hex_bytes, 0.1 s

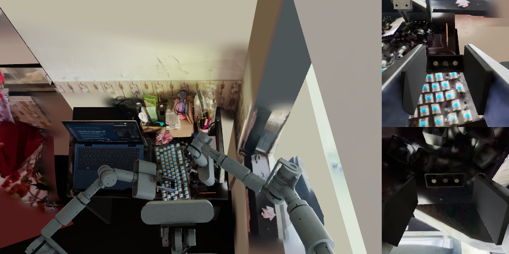R 108 1366 479, 34 94 1, -2 0 100, 55. L -90 1279 404, 81 59 2, 3 -1 -100, 35. Camera 1397, 0 88 48, 100 0 0

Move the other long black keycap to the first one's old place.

7F97FE8148008008005D4800800800800800800AD8
